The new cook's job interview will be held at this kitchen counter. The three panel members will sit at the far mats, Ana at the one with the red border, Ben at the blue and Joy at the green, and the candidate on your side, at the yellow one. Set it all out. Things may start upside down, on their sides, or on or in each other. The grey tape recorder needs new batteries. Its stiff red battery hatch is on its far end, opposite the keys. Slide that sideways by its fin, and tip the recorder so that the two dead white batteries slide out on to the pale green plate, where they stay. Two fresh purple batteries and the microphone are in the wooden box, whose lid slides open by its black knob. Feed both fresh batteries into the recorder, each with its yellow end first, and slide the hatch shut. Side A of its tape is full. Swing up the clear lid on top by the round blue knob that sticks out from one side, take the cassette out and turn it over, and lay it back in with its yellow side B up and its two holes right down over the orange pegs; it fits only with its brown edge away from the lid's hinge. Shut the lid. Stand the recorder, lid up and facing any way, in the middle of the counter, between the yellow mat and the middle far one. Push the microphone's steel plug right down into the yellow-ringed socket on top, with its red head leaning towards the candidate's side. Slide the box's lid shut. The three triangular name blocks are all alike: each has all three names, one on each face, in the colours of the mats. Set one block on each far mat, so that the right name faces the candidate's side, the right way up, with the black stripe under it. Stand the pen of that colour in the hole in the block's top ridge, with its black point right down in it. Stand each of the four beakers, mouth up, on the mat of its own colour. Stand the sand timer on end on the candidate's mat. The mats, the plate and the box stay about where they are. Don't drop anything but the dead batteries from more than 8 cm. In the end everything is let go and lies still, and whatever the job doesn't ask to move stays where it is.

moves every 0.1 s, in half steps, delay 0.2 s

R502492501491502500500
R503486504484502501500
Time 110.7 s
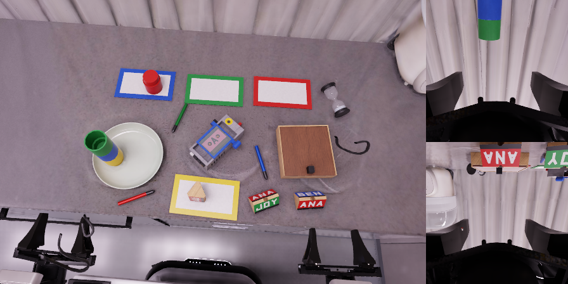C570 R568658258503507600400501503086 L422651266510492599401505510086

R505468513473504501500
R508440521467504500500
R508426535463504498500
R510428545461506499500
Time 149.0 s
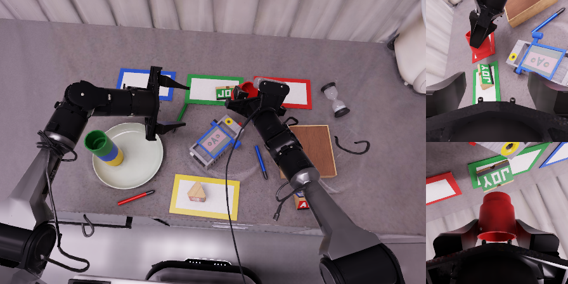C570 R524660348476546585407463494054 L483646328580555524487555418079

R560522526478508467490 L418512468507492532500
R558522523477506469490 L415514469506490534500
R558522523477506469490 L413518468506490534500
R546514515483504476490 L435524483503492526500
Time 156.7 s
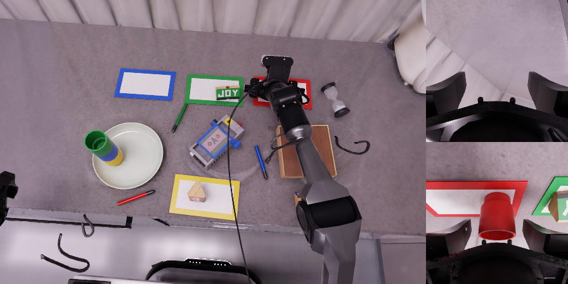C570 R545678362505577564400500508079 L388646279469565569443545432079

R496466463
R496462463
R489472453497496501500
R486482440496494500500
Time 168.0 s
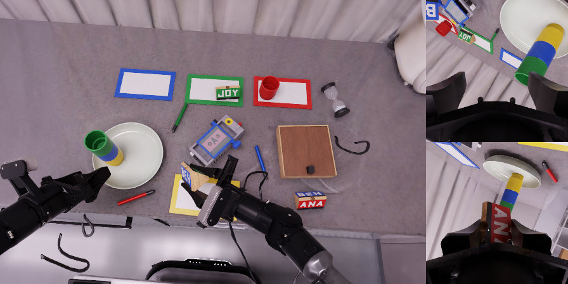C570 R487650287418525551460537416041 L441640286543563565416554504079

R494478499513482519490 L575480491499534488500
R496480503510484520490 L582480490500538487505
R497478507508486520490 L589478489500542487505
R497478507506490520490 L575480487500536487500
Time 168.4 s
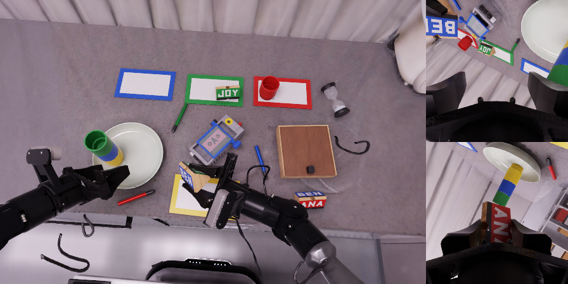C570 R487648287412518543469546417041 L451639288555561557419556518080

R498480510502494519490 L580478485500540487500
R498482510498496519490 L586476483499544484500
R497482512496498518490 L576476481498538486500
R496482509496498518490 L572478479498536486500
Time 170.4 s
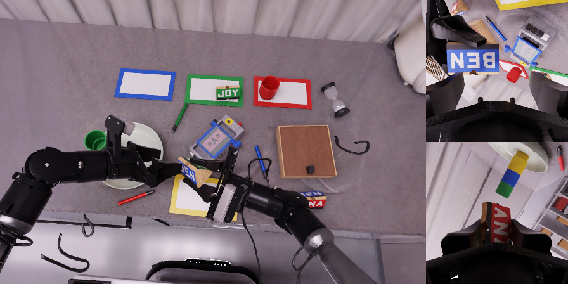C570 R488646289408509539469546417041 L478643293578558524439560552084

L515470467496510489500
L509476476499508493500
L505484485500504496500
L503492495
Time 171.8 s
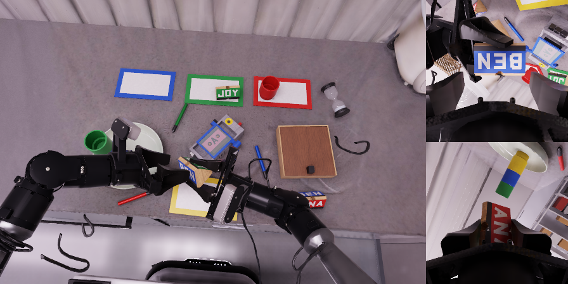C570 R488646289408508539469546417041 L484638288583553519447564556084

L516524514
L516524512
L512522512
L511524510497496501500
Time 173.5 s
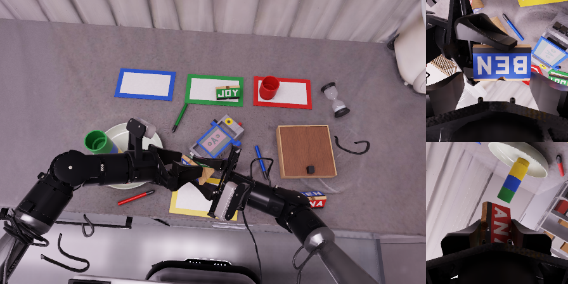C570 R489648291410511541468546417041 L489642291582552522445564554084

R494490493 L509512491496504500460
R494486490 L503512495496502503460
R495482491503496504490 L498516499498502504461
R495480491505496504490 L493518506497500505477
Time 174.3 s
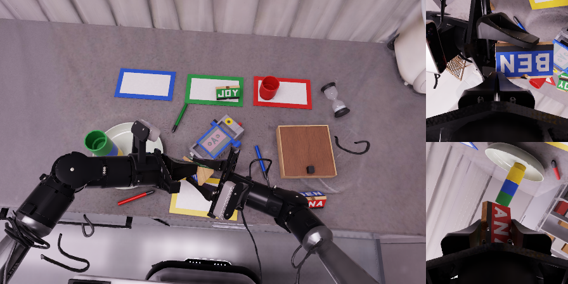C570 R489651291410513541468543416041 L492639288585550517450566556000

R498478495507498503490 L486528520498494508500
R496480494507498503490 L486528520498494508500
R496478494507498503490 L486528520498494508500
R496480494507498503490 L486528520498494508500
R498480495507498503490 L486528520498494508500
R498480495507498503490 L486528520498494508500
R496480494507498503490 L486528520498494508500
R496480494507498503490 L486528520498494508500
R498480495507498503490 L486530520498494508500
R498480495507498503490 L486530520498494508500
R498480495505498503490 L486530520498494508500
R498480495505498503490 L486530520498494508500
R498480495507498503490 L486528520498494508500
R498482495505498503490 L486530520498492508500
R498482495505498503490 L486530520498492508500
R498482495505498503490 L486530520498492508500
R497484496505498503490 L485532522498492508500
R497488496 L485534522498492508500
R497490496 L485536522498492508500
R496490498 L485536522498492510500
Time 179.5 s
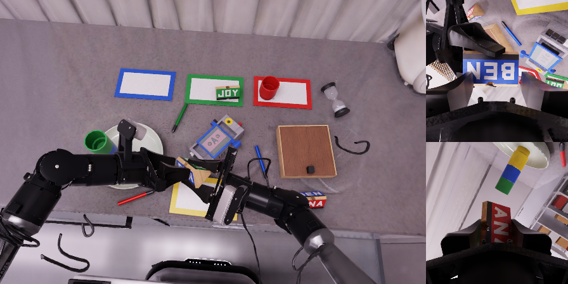C570 R487644288408507538470548417041 L484642289582555518446564554069

R504514506 L489494504
R503512504 L489492504
R502508501 L489492504
R501506498 L490492502
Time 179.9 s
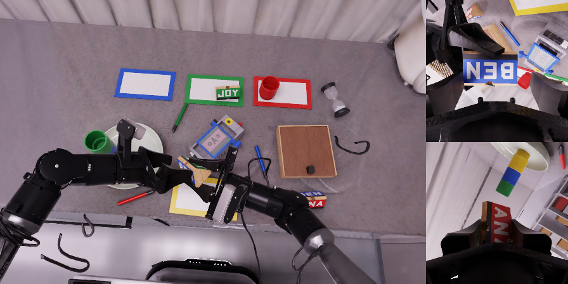C570 R487645289408508539469547417041 L484642289582555518445564553085

L494494499
L496494498
L499492497
L499494497
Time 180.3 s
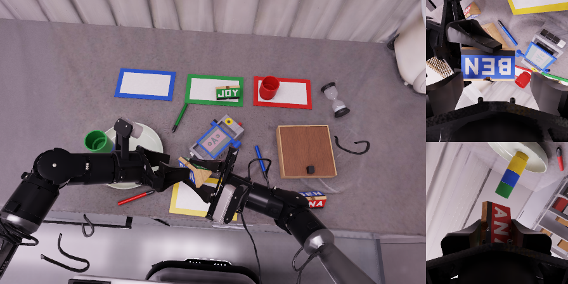C570 R487646289408509539469546417041 L483642290581555519444565552085

L501496498
hold
hold
hold
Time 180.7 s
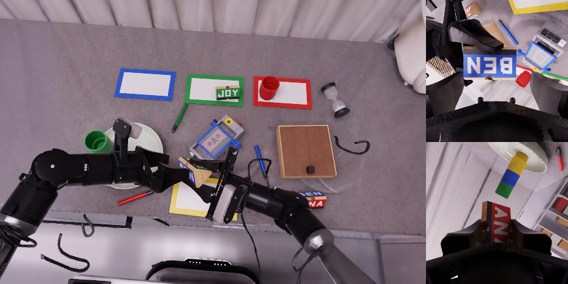C570 R487646289408509539469546417041 L482642290581555519444564552085

L506496501502502496500
L511492501501504494500
L514490498502504492500
L516494499500504491500
L515500501497504492500
L513502500498504495500
L511506501
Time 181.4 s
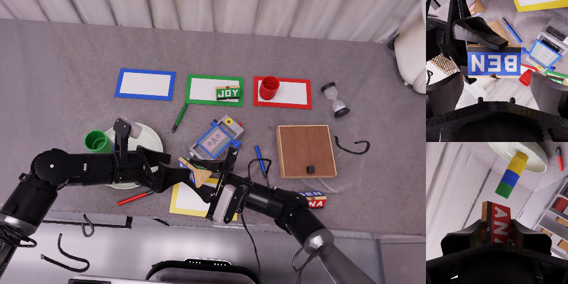C570 R487646289408509539469546417041 L483640290583552519447565554085

L509506500
L509506500
L507506499
L507504499
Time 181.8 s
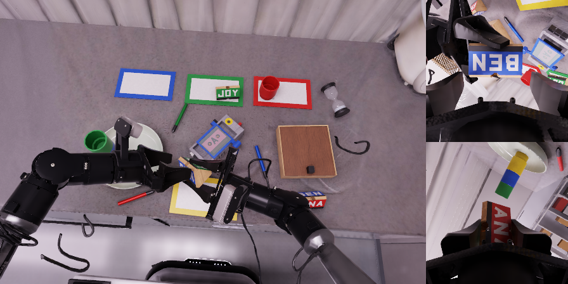C570 R487646289408509539469546417041 L484640290584551518448566554085

L507504499
L505504498
hold
hold
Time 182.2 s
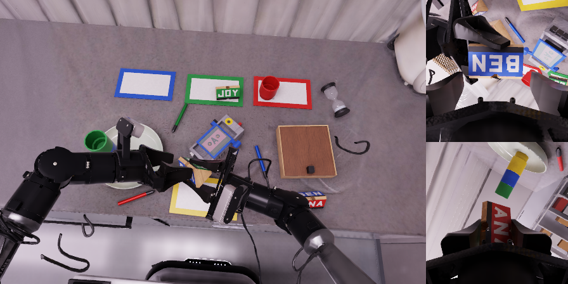C570 R487646289408509539469546417041 L485640290584551518449567554085

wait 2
L504502500
L508504502500498500500
L512504503
L513506506
L511508510
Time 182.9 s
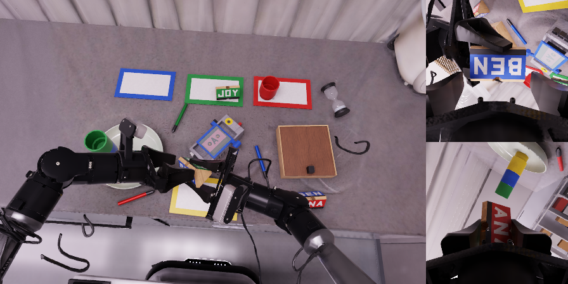C570 R487646289408509539469546417041 L486641289585551516449567554085

L512508512
L511508514501496498500
L511508514
L510510511
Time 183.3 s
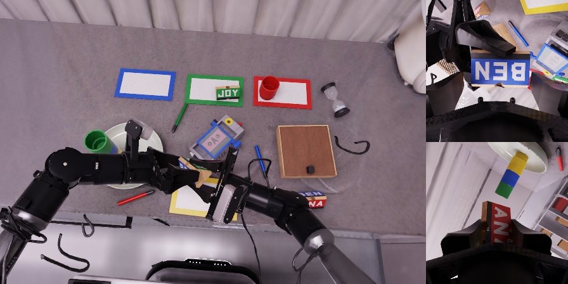C570 R487646289408509539469546417041 L488642289585551515450567554085

L510510507500498500500
L506506505
L502502505
L499498506
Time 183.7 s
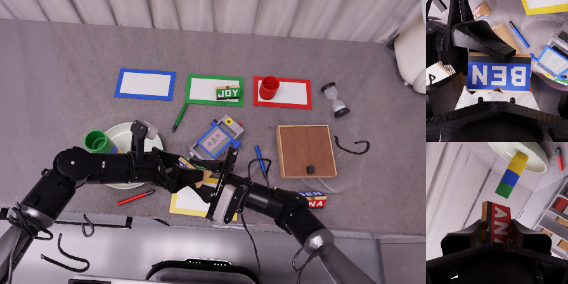C570 R487646289408509539469546417041 L490644289585550514451568554085

L498498508
L498498508
L498498508
L497498505
L498498504
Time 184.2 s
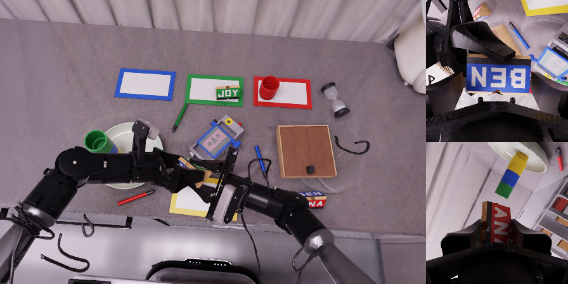C570 R487646289408509539469546417041 L491644290585550515450568554085

hold
hold
hold
L500498500500498500460
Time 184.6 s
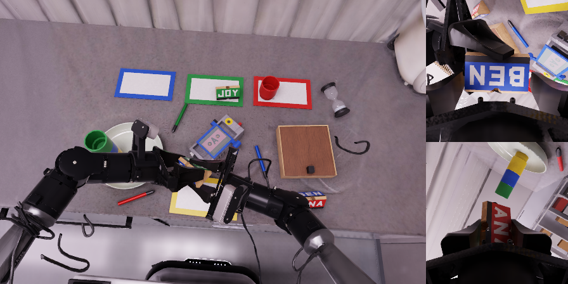C570 R487646289408509539469546417041 L490644290585550516450568553085

L500498500500498500460
L500498500500500500460
L500498500500500500460
L500498500500500500460
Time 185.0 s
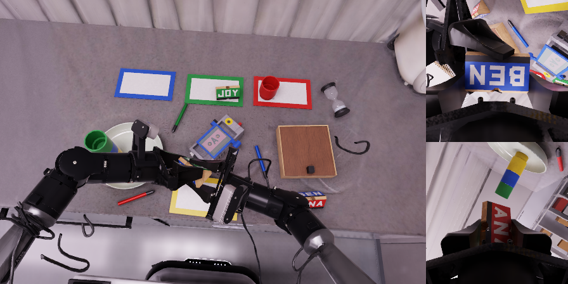C570 R487646289408509539469546417041 L490644290585550516450568553072

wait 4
R500498500502500501526
R500498500502500501526
R500500500500500500523
hold
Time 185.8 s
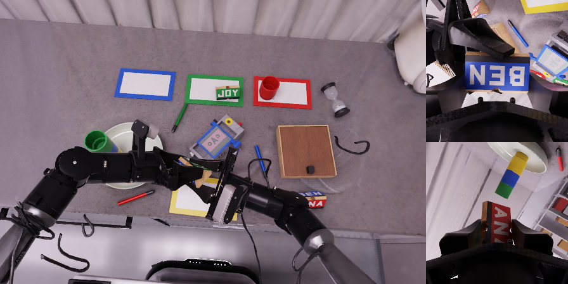C570 R487646289408509539469547417053 L490644290585550516450568553072

hold
hold
hold
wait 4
R513502486499496502500
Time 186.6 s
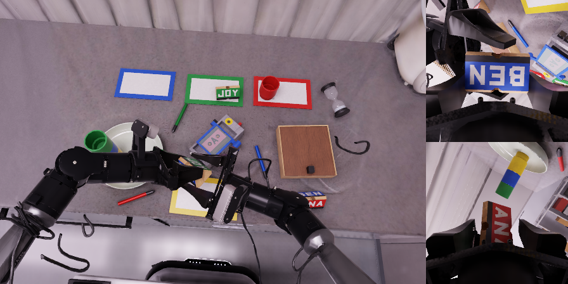C570 R487646289409509539469547417066 L490644290585550516450568553072

R525502470497492501500
R550502473497498501500
R570500482496506498500
R581502492491522500500 L491506520502494505490
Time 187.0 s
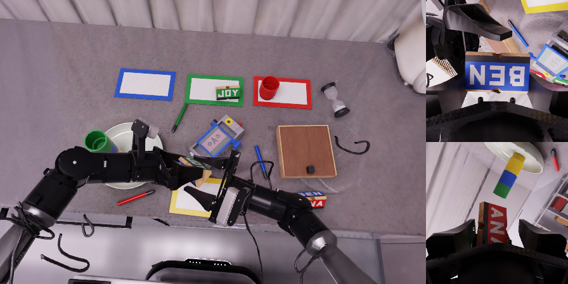C570 R490647287408510538470546416066 L490644290585550516450568553072

R585506498487534500500 L480512537503488512490
R576508498486538502500 L470520563504482520490
R573510506485542504500 L464526580503478521490
R565512508485538504500 L463528582501478521490
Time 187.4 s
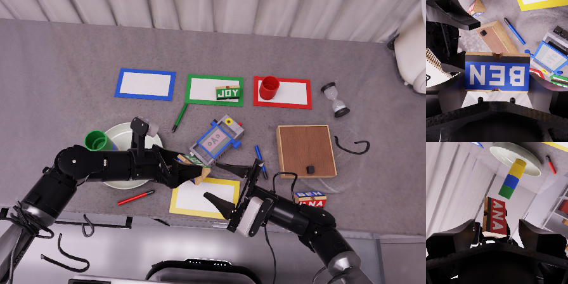C570 R502646283412511547462543418066 L489644293583553518447565554072

R560512509487538505500 L462528584502476519490
R558514508487536505500 L461526588504476520490
R559516506487536505500 L458524593506474520490
R542514504488526501500 L467516570504480515490
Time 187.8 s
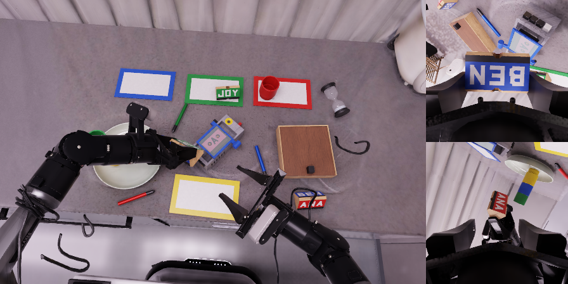C570 R511646283423512563445538425066 L485648304574562526435557550072

R540516504488524501500 L464514571507480514490
R541516502488526501500 L463514578508478517490
R547518498486530502500 L456514592511474519490
R535518501488522501500 L463508573509478513490
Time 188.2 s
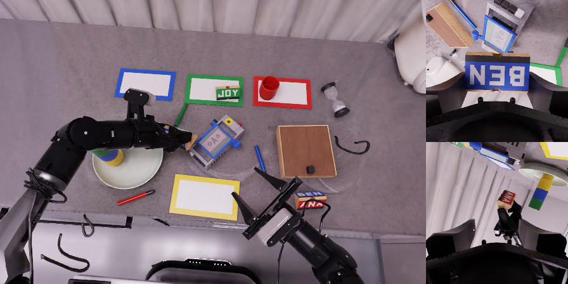C570 R519647282434513574433533434066 L481652315566568532426550545072

R536518499489520499500 L460506574511478514490
R539518496489522499500 L457504581512478517490
R545518493487524500500 L451504594515474520490
R532520498489518499500 L459500573513478515490
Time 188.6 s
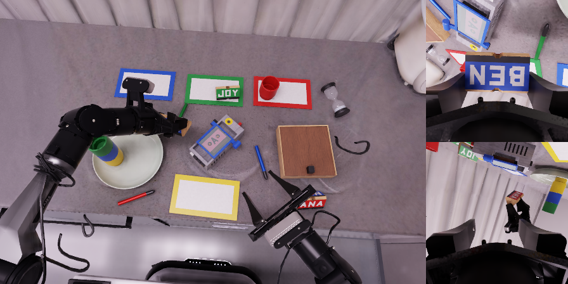C570 R526647281445515582423528443066 L477656325557573538419543540072

R532520498487518498500 L459498573516478514490
R537516496487518498500 L454494582519478516490
R545516493486522498500 L450494596522474519490
R531516495488514497500 L458488575520478514490
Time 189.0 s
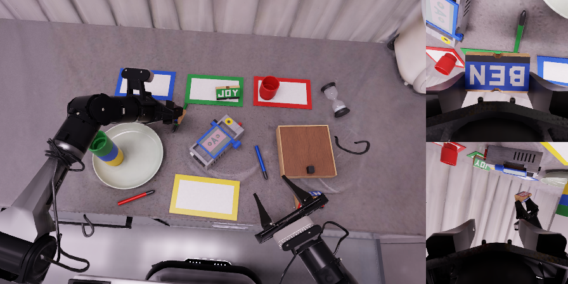C570 R533648280455518588415522452066 L472661335547577542413535533072

R535516497486516498500 L455486576522478515490
R539514496486518498500 L452482583523478517490
R549512494486522498500 L445480598525474521490
R536510499490516498500 L453474575524478516490
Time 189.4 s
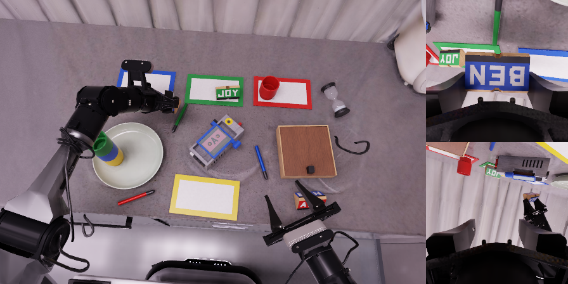C570 R539648278464522591410518460066 L468665345537580548407527527072

R541504502490518498500 L452478573523480517490
R550500502489522499500 L452478579526480519490
R557498501487526498500 L448478586528478520490
R570494498485532499500 L453484582527478522490
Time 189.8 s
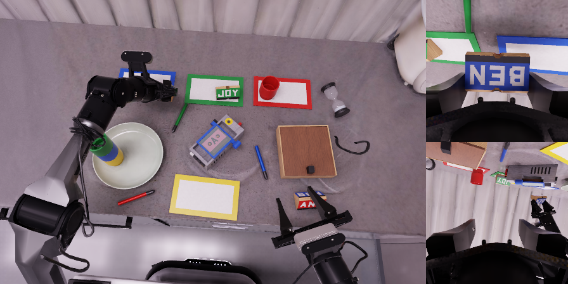C570 R546650276474527593406514469066 L463670356525581553403518519072

R580494496483536499500 L455486576527478522490
R585494494482540500500 L469478556525484518490
R587494495480540500500 L481470540522490515490
R585492494480540500500 L488452525522496510490
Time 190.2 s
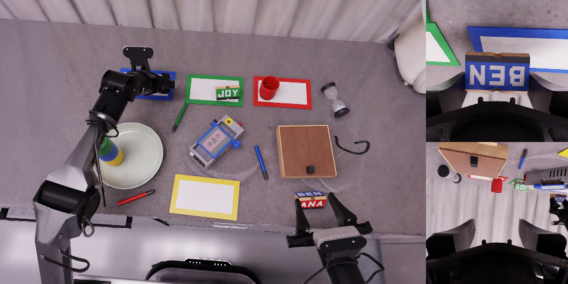C570 R557648273490533594401508486066 L458678366512581558401508509072

R583494493479538499500 L488438521523498508490
R586494492477538498500 L486430520523498507490
R586494492477536498500 L483428521523498507490
R590496492475536497500 L483430521523498507490
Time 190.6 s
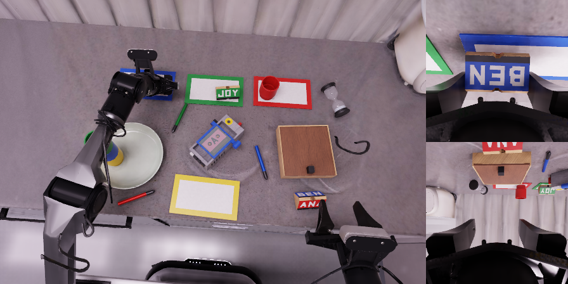C570 R570647270508541591400501508066 L458682367508581558400505507072

R592500493472536498500 L483430521523498507490
R596504493471536502500 L488444521522500504490
R598504493472534502500 L493466519517500501490
R577506497475526501500 L497490512510500502490
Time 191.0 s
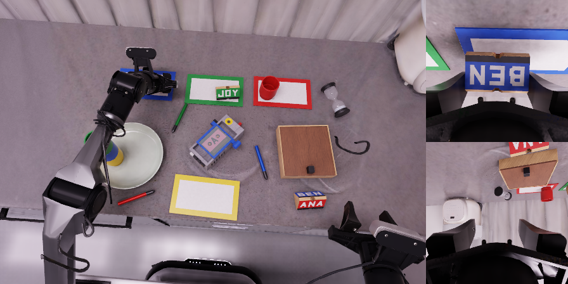C570 R582644267525550583404498529066 L457679369506579561400503507072

R568508497479520501500 L496516505
R565510498481518502500 L496524503
R566510496482518500500 L498524504501500503490
R548510501485512499500 L498514504
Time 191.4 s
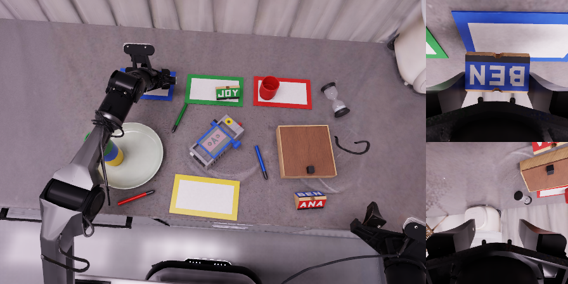C570 R593643265534557575410497543066 L457677370506576565400502507072

R542512500485510499500 L498516504501502503490
R540512499485510499500 L498524504
R543512498485510499500 L496526503498502504490
R538512498487508500500 L496524503
